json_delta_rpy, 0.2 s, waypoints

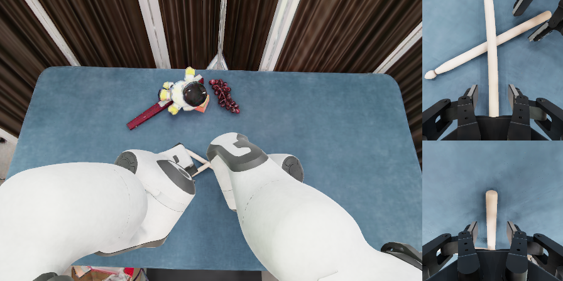R 454 -57 30, 20 37 -91, -88 47 0, 42. L 439 73 37, 21 -31 -93, -83 -56 0, 43. Camera 227 -4 870, 38 1 -93, 7 -100 2

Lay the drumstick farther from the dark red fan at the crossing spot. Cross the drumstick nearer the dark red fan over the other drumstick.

{"right": {"position": {"x": -0.3, "y": -1.0, "z": 25.4}, "rotation": {"roll": -0.1, "pitch": -0.1, "yaw": 0.0}, "grip": 0.52}, "left": {"position": {"x": -1.0, "y": 0.7, "z": 26.5}, "rotation": {"roll": 0.0, "pitch": 0.1, "yaw": 0.0}, "grip": 0.52}}
